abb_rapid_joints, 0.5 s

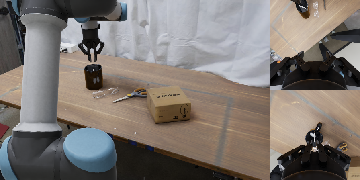R joints -158 -56 73 -107 -90 -9, 613 138 162, 0 0 -100, 51 -86 0, 15. L joints -204 -116 115 -89 -90 17, 333 250 319, 1 0 -100, -65 -76 -1, 85. Camera -365 -526 620, 80 35 -48, 40 -91 0
T_ROB_R: MoveAbsJ [-158.2,-55.6,73.1,-107.3,-90.0,-9.0], vmax, fine, tool0;
T_ROB_R: g_MoveTo 15.5;
T_ROB_L: MoveAbsJ [-203.7,-116.5,115.2,-89.4,-90.1,17.0], vmax, fine, tool0;
T_ROB_L: g_MoveTo 84.9;

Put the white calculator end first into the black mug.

T_ROB_R: MoveAbsJ [-158.2,-57.5,69.1,-101.8,-89.9,-9.0], vmax, fine, tool0;
